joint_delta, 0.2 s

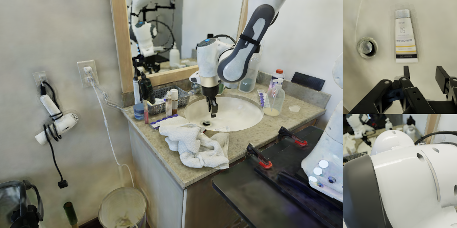R joints -15 27 17 -133 -49 152 -19, 486 18 11, 0 -22 -97, -89 45 -11, 43. Camera -100 629 505, 72 -46 -52, -54 -84 1

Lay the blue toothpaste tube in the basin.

R413450616516710442351489
